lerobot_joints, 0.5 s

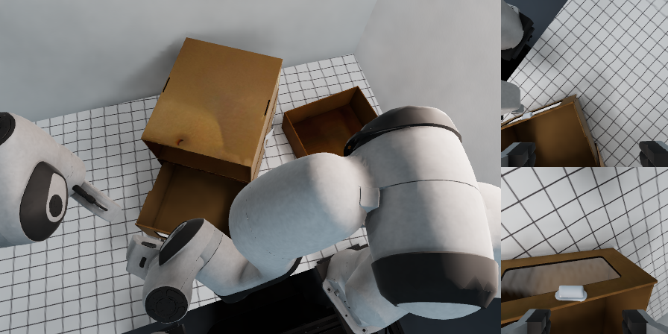R joints 17 9 47 -142 -66 145 25, 238 137 189, 48 1 -88, 56 76 32, 53. L joints -23 -29 15 -149 8 120 -92, 377 239 352, 0 0 -100, 84 54 0, 78. Camera 73 -4 998, 33 -14 -93, -38 -93 0
{"right_j1.pos": 16.8, "right_j2.pos": 9.2, "right_j3.pos": 47.0, "right_j4.pos": -142.1, "right_j5.pos": -66.0, "right_j6.pos": 145.0, "right_j7.pos": 24.8, "right_grip.pos": 68, "left_j1.pos": -22.5, "left_j2.pos": -29.3, "left_j3.pos": 14.5, "left_j4.pos": -149.3, "left_j5.pos": 8.1, "left_j6.pos": 120.2, "left_j7.pos": -92.2, "left_grip.pos": 100}

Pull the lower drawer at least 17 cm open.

{"right_j1.pos": 16.8, "right_j2.pos": 9.4, "right_j3.pos": 46.9, "right_j4.pos": -141.7, "right_j5.pos": -66.1, "right_j6.pos": 144.9, "right_j7.pos": 24.7, "right_grip.pos": 67, "left_j1.pos": -22.5, "left_j2.pos": -29.3, "left_j3.pos": 14.5, "left_j4.pos": -149.3, "left_j5.pos": 8.1, "left_j6.pos": 120.2, "left_j7.pos": -92.2, "left_grip.pos": 100}
